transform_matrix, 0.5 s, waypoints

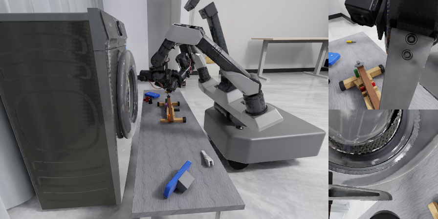R 290 45 494, 69 44 -57, -26 -58 -77, 33. L 297 50 493, -36 -73 -59, -85 52 -12, 47. Camera 451 1023 770, -12 -92 -37, -99 13 -1
right matrix: 0.671 -0.262 0.694 0.290 -0.683 -0.582 0.441 0.045 0.288 -0.770 -0.569 0.494; gripper: 0.033
left matrix: -0.393 -0.845 -0.361 0.297 -0.451 0.520 -0.725 0.050 0.801 -0.122 -0.586 0.493; gripper: 0.047

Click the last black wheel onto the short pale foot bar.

right gripper: 0.000
left matrix: -0.390 -0.846 -0.364 0.294 -0.453 0.521 -0.724 0.047 0.802 -0.118 -0.586 0.490; gripper: 0.043
